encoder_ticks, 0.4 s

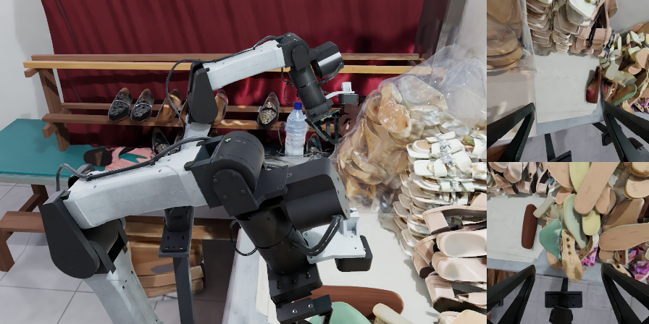R joints -12 76 97 -85 -7 -10, 269 -268 305, 45 2 -89, 0 -100 -3, 98. L joints 12 105 119 -82 27 4, 403 238 288, 43 -37 -82, -4 -92 39, 97. Camera 159 -651 763, 2 85 -52, 100 -3 0
1908,2914,3153,1084,1971,1930,98,2189,3240,3404,1114,2358,2094,97

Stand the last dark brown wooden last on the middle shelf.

1908,2914,3153,1084,1971,1930,98,2095,3346,3478,1080,2422,2105,98
